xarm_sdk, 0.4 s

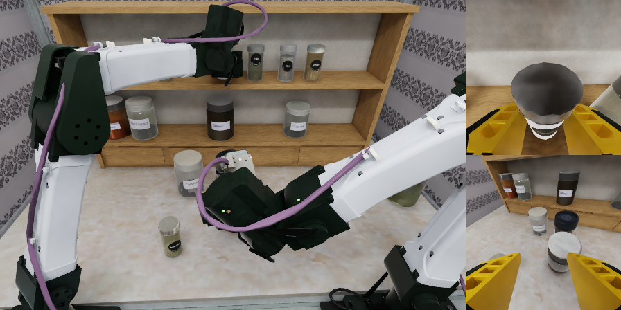R 173 12 162, 88 33 -35, 33 -94 -4, 66. L 507 7 325, 96 -5 -28, -5 -100 -1, 42. Camera -229 12 530, 82 -3 -57, -4 -100 0
right.set_servo_cartesian([173.2, 11.6, 161.9, -173.0, -69.5, 12.9])
right.set_gripper_position(604)
left.set_servo_cartesian([507.5, 6.7, 325.2, -178.7, -73.6, -4.2])
left.set_gripper_position(385)

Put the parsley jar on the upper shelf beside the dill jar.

right.set_servo_cartesian([114.8, 99.0, 101.7, -164.0, -72.2, 16.9])
right.set_gripper_position(606)
left.set_servo_cartesian([512.6, 2.4, 314.6, -176.5, -73.0, -6.3])
left.set_gripper_position(566)
